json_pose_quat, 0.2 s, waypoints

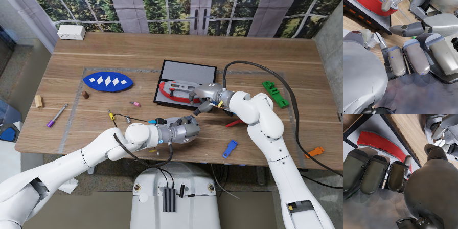R 496 -92 114, -14 22 -96, -99 -11 12, 32, tips -68 -143 227, -67 -186 228, -31 -144 132, -12 -150 120, 3 -158 114. L 460 -68 87, 91 -19 -36, -19 -98 4, 16, tips -63 152 219, -63 177 220, -29 146 128, -12 151 120, 5 160 111. Camera 121 -9 855, 42 1 -91, 0 -100 -2
{"right": {"position": [0.496, -0.092, 0.114], "rotation": [0.035, -0.732, 0.668, 0.128], "gripper": 0.032, "thumb": [-0.068, -0.143, 0.227], "index": [-0.067, -0.186, 0.228], "middle": [-0.031, -0.144, 0.132], "ring": [-0.012, -0.150, 0.120], "little": [0.003, -0.158, 0.114]}, "left": {"position": [0.460, -0.068, 0.087], "rotation": [0.071, 0.823, -0.067, 0.560], "gripper": 0.016, "thumb": [-0.063, 0.152, 0.219], "index": [-0.063, 0.177, 0.220], "middle": [-0.029, 0.146, 0.128], "ring": [-0.012, 0.151, 0.120], "little": [0.005, 0.160, 0.111]}}

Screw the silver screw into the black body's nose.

{"right": {"rotation": [0.029, -0.735, 0.664, 0.132], "gripper": 0.030}, "left": {"position": [0.461, -0.068, 0.088], "rotation": [0.069, 0.827, -0.070, 0.554], "gripper": 0.000, "ring": [-0.012, 0.151, 0.121]}}
